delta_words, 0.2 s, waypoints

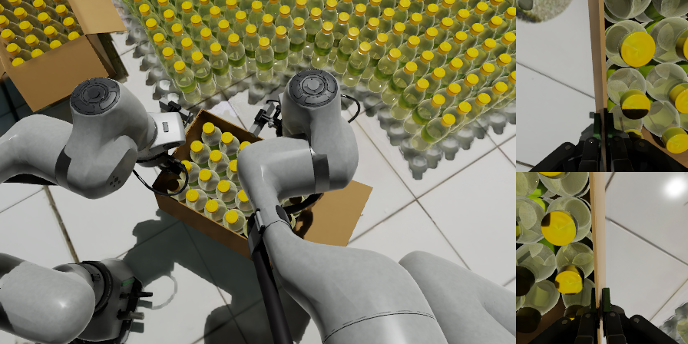R 83 748 248, 5 100 2, 48 -4 88, 8. L -242 750 231, 1 100 -1, 88 -1 -48, 9. Camera 925, -3 96 28, 100 3 0

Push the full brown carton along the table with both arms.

R left 37 up 12 away 7 tipleft 2 close 8 L left 37 up 9 away 16 tipaway 0 close 9
